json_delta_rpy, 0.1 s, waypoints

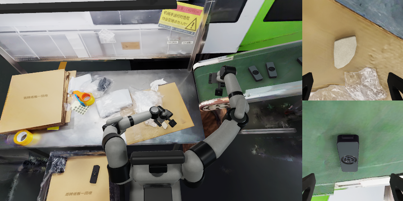R 555 -437 375, 40 -36 -84, 29 92 -26, 89. L 394 -70 100, -7 -7 -100, -68 73 0, 90. Camera -130 16 1290, 51 0 -86, -2 -100 -1

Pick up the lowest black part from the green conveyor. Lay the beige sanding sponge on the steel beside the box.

{"right": {"position": {"x": 0.3, "y": -0.9, "z": -3.8}, "rotation": {"roll": 0.1, "pitch": 0.6, "yaw": 0.1}, "grip": 1.00}, "left": {"position": {"x": 2.5, "y": -2.5, "z": -1.6}, "rotation": {"roll": 0.5, "pitch": 0.1, "yaw": 0.3}, "grip": 1.00}}
